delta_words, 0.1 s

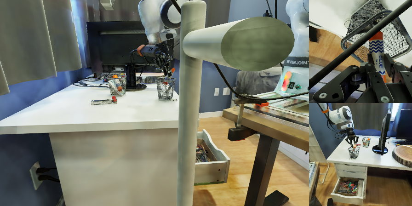R 68 114 846, 31 91 28, -62 -3 78, 24. Camera 250, 0 31 95, 100 0 0

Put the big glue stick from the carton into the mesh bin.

R left 4 down 26 away 1 tipleft 2 close 24
